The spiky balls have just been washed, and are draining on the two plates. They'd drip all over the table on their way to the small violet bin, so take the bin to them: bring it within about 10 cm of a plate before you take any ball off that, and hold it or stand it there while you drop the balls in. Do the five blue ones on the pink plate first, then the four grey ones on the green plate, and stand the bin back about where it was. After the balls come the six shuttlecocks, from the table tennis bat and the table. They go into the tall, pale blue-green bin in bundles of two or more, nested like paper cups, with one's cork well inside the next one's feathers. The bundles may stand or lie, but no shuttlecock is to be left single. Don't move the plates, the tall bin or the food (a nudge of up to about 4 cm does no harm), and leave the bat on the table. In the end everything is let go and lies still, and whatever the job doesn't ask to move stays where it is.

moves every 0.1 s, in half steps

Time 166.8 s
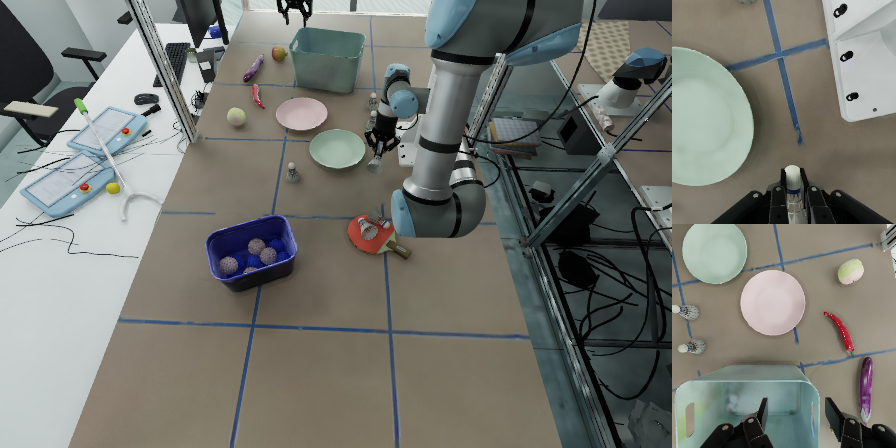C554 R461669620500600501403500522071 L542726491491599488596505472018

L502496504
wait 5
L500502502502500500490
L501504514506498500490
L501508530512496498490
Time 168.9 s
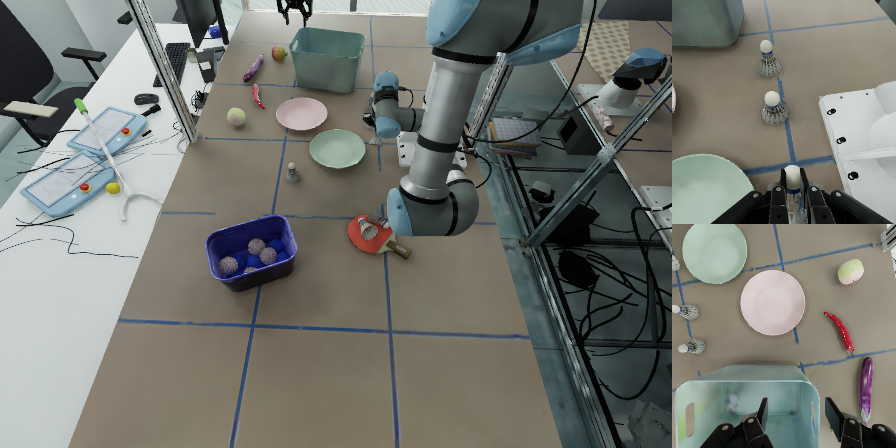C554 R461669620500600501403500522071 L545724530507589545598502481018

L515442589561508482490
L517438575559510482490
L518436561555510484490
L518438547552512486490
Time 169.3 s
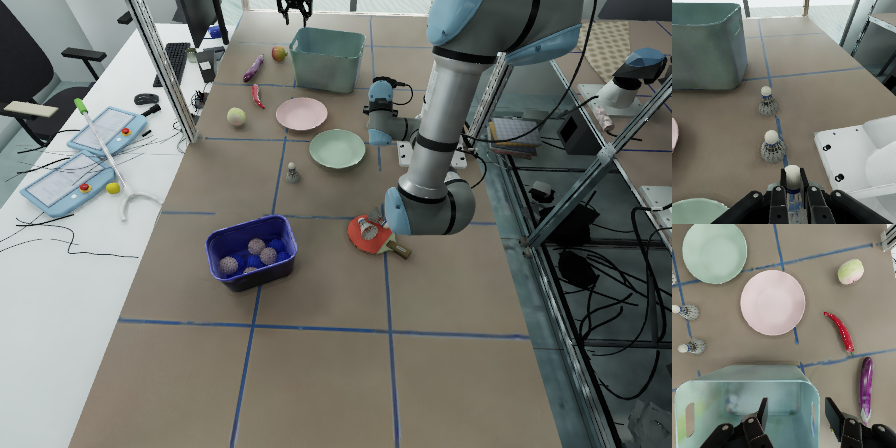C554 R461669620500600501403500522071 L548717540515574565597500478018

L517442533548512488490
L515446523542512490490
L515454513536510491490
L510462508528508493490
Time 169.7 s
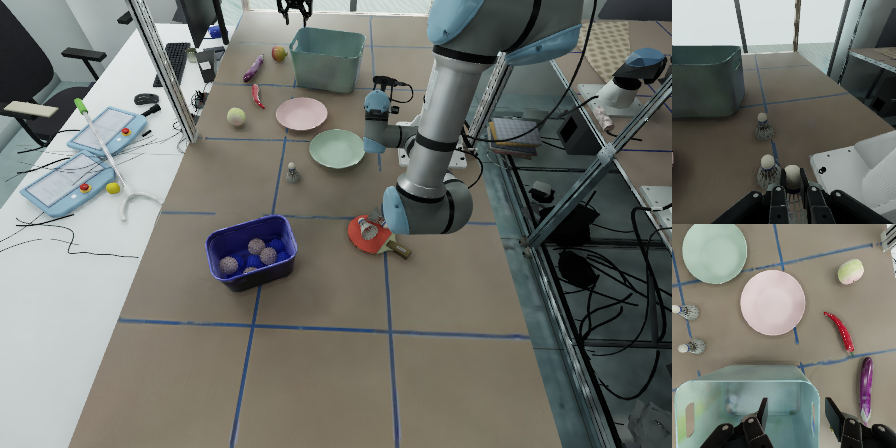C554 R461669620500600501403500522071 L550710543522560577596500473018

L508474504520506495490
L504482502512504498490
L502490502506502498490
L500496502
